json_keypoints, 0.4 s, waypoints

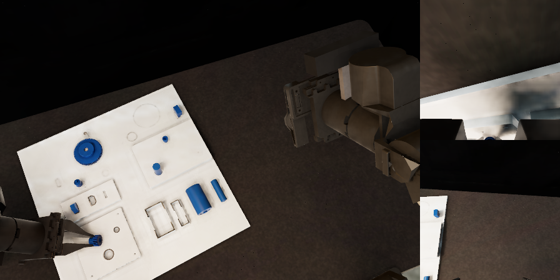R 333 -248 220, 74 0 -67, 0 -100 1, 73. L 324 196 30, -21 -45 -87, 92 -39 -2, 12. Camera 162 16 756, 34 -16 -93, -40 -92 1
{"right": {"points": [243.3, -248.0, 299.8, 332.4, -201.8, 219.3, 332.8, -295.0, 220.1]}, "left": {"points": [349.5, 250.9, 133.7, 339.1, 190.2, 29.4, 309.2, 202.7, 30.2]}}

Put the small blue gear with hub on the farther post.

{"right": {"points": [243.4, -248.0, 299.9, 332.5, -201.9, 219.2, 332.8, -295.0, 220.1]}, "left": {"points": [335.0, 248.8, 179.0, 332.9, 193.3, 72.2, 314.6, 201.0, 70.4]}}
